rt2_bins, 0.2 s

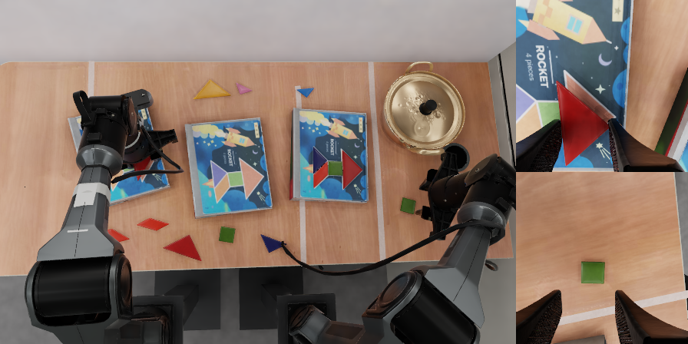R 243 -377 77, -2 1 -100, -97 23 2, 44. L 322 180 48, -6 0 -100, 33 -94 -1, 40. Camera 146 5 853, 19 -7 -98, 1 -100 7

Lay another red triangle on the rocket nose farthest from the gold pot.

0 128 128 128 128 128 128 141 129 127 126 128 128 128 172
